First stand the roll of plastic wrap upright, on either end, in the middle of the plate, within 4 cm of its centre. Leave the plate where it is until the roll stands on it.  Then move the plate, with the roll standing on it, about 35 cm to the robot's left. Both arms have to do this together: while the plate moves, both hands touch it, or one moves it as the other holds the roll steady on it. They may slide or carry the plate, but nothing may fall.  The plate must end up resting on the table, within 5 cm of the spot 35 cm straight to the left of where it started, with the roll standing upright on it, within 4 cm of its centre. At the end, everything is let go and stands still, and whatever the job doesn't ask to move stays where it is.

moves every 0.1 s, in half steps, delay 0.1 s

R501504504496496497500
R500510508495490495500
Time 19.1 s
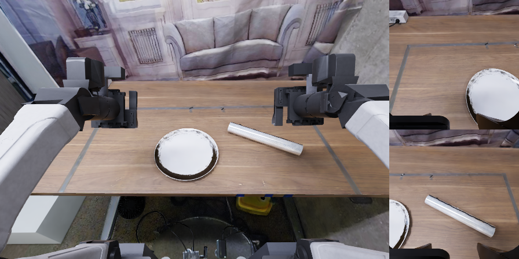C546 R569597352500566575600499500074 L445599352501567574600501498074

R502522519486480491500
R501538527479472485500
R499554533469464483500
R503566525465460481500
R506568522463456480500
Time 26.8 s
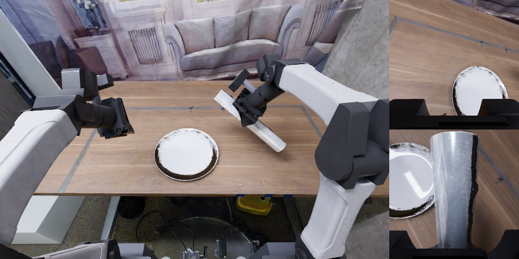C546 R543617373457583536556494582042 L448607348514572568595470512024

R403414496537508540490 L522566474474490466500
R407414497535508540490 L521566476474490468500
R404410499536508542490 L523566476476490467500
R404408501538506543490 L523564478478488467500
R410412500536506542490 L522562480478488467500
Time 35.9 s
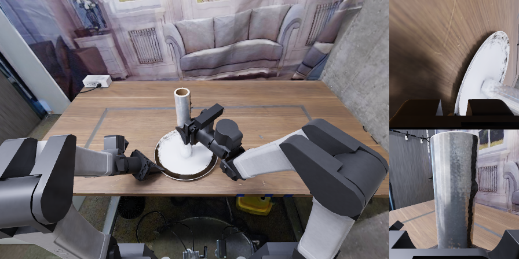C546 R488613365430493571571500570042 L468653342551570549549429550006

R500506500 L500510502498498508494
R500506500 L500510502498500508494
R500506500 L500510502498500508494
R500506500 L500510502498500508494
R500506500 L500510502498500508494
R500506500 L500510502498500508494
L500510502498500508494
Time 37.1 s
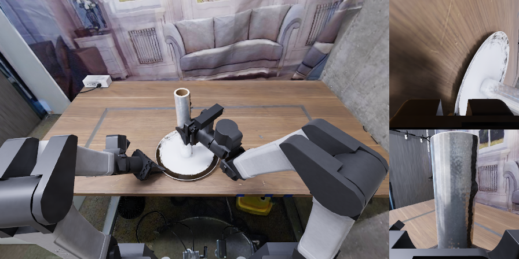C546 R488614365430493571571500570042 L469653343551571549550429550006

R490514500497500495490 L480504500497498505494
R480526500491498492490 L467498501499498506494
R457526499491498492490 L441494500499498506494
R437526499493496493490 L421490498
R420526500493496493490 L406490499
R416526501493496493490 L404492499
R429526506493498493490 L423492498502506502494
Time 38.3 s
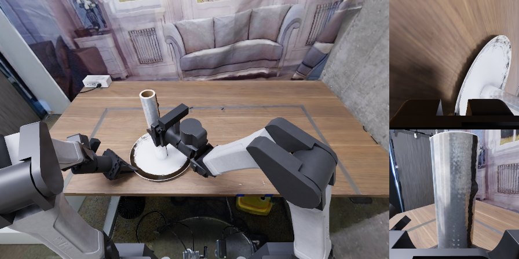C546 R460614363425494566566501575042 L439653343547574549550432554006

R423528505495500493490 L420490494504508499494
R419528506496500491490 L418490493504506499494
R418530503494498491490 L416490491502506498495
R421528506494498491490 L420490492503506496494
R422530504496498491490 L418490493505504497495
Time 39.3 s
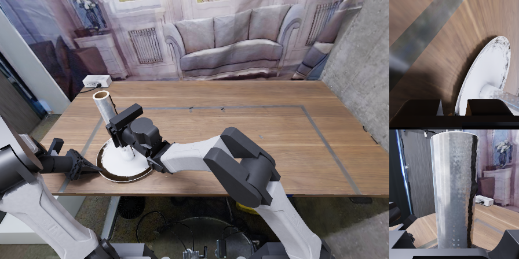C546 R425614362421494561561501579042 L405653343549573548551431552005

R422530502496498491490 L416490491
R426528501496498491490 L422490490
R434528503496498491490 L429492489
R456528503496500489490 L453492490
R467526503496500491490 L461492490
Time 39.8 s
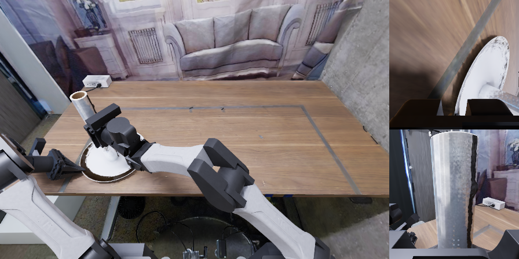C546 R410614361419494558558501581042 L390653343550572548551431551005

R471524504498502491490 L465492491
R471522504499500494490 L460492494
R473522503499500494490 L462494494
R475522501499500494490 L467494493
R484522501499500494490 L475494495
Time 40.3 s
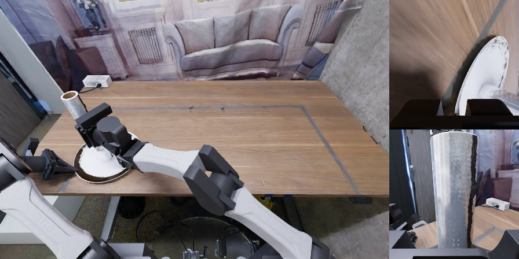C546 R405614362419495558558501582042 L385653342550572548552431550005

R485520501499500494490 L476494495
R485518501499500494490 L475496495
R483516503 L470496496
R484514501 L470496496
R488514500 L476496495
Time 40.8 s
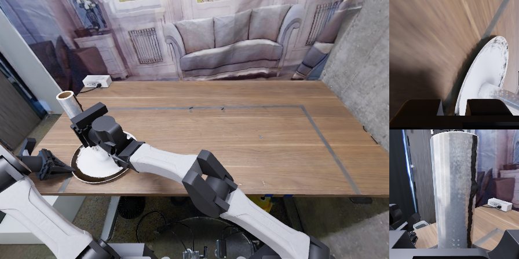C546 R402614362418495558558501582042 L383653342551572547552431550005

R494516501 L482496496
R498516502 L484496497
R499516504 L484496497
R499516504 L486496497
R498516502 L486496497
R498516502 L486496497
R500516502 L486496497
R499516504 L486496497
R499516504 L486496499
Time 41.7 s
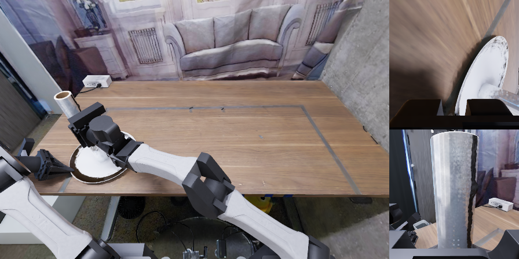C546 R401613361418496557557501582042 L382652342551572547552431550005

R499516504 L488498500
R499516504 L491498502
R499516504 L497500504
R499516504 L497500504
R499516504 L497500504
R499516504 L497500504
R499516504 L497500504
R499516504 L497498504
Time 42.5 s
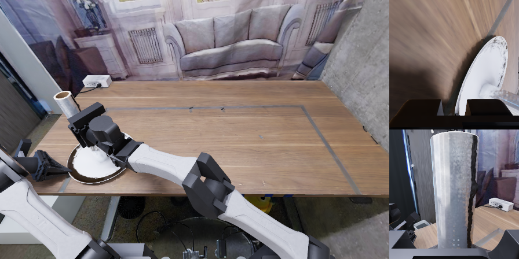C546 R401613361418496557557501582042 L381652341550572548551431551005

R499516504 L497498504
R502516502 L499498504
R502516502
R502516502
R502514502
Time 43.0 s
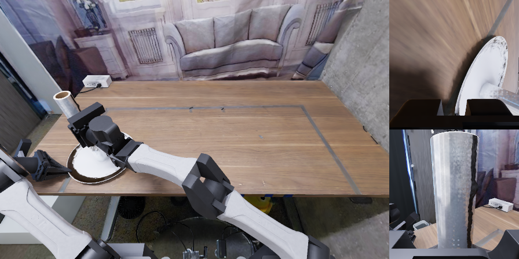C546 R401613362418495557558501582042 L380652341550572548551431551005

R502516502 L499500504502500500519
R502516502 L499500504502500500519
R502516502 L500498502502500500518
R502512502
R502512502
R500512502
R500512502
R502512502500500498532 L502494502
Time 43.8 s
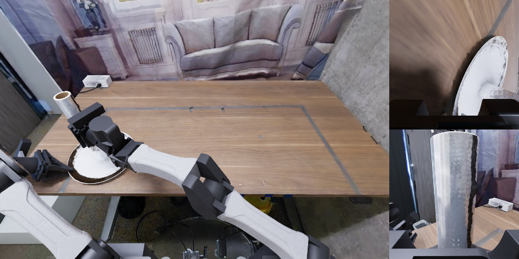C546 R401614362418496558558500582042 L380652341550572548551431551024

R502512500498500498532 L502490502
R502512500498500498531 L495482495
R500512500498500498512 L488474489
R511512494 L480460478503494505500
R521512486 L477454465502490509500
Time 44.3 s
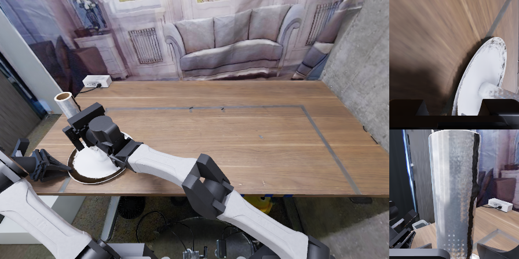C546 R401614362418495558558500582074 L378650341549572549551431551024

R543508472 L482450458503480515500
R553466462503500507500 L486442460504476521500
R544412466509500518500 L487446473506480522500
R533372470513500527500 L482458486506482522500
R526368475514498530500 L483474492504486519500
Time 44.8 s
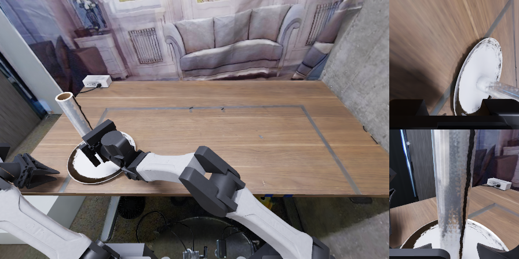C546 R410629356419507558558498581074 L375643333537574556550433555024

R528392473510498522500 L492484488501486513500
R526420475507498518500 L494482489501488513500
R523442478506500511500 L494478491501490513500
R518450481504500509500 L495478493502492511500
R516450481504498509500 L495478493500494508500
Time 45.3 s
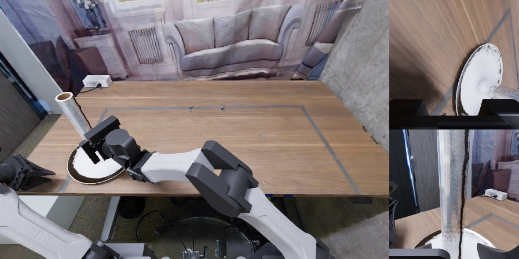C546 R414622353419501558558498581074 L374642331530575559549435558024

R518444481504498511500 L496478489500494508500
R520438482504498511500 L499478484501494506500
R520432482505498513500 L500474482501494506500
R513432484505498513500 L501476486501496506500
R509436486503498513500 L504480493
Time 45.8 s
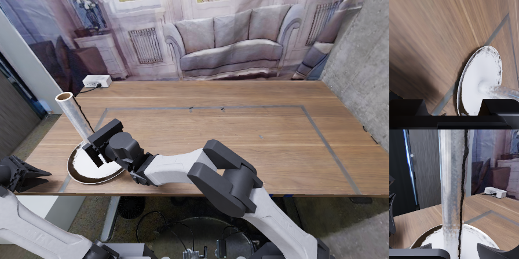C546 R417622352419501558558498581074 L372640329527575560549436559024

R506440489504498511500 L507484495
R506446489502498509500 L509486498
R506448489502498509500 L507486497
R506448489502498509500 L507486497
R506448489502498509500 L507486497
R506448489502498509500 L507486497
R506448489502498509500 L507486497
R504450491502498509500 L507486497
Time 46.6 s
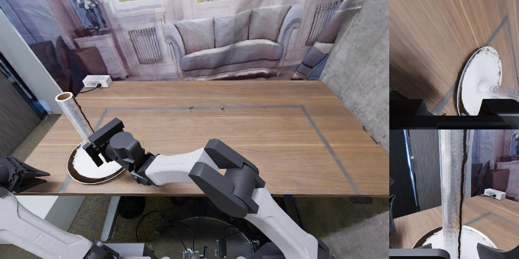C546 R418620351419500558558499581074 L373639328526575560549436559024

R502460492502500509500 L504490499
R499482496 L504496501
R498506498 L504502501
R500518500 L504504501
R502518500 L504504501
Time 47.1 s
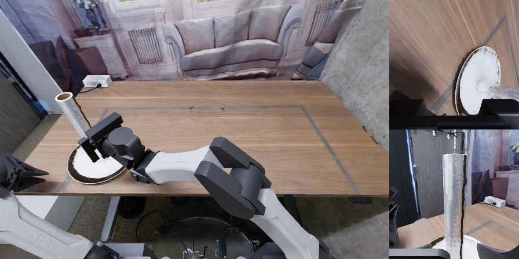C546 R418613350418495558558499582074 L373638328525576561550437559024

R502518502 L504502501
R502518502 L504502501
R502518502
R502516502
R502516502
R502516500
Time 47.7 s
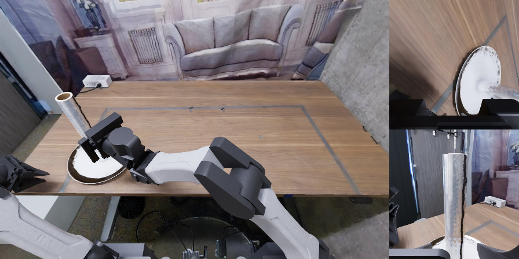C546 R418613350418495558558499582074 L373638328525576560550436559024

R502516502
R502516502
R500514502
R500514502
R502514502
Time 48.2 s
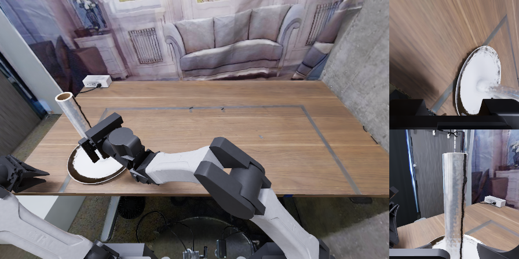C546 R418613350418495558558499582074 L373638328525576560550436559024

R500514502
R500514502
R502514502
R500514502
R500514502
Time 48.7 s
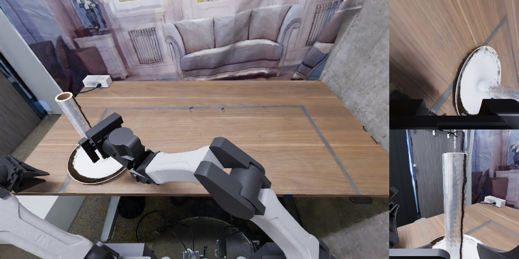C546 R418613350418495558558499582074 L373638328525576560550437559024

done
